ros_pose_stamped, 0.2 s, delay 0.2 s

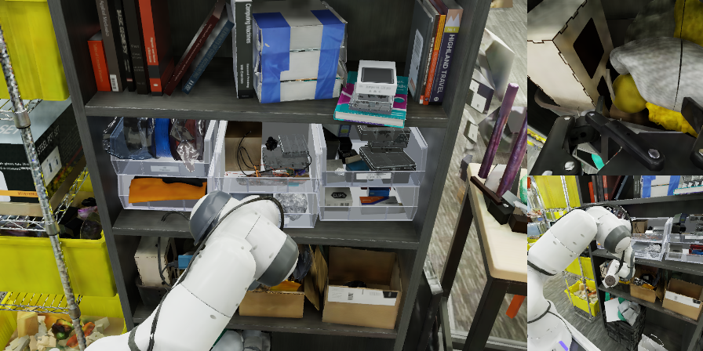R 629 104 162, 74 42 -53, 37 -91 -20, 87. Camera -408 -273 1285, 82 12 -56, 15 -99 0
pose: {position: {x: 0.6288, y: 0.1036, z: 0.1619}, orientation: {x: -0.865, y: -0.121, z: -0.453, w: 0.177}}
gripper: {position: 0.0875}

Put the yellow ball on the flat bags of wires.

pose: {position: {x: 0.6370, y: 0.1063, z: 0.1595}, orientation: {x: -0.865, y: -0.124, z: -0.453, w: 0.176}}
gripper: {position: 0.0878}
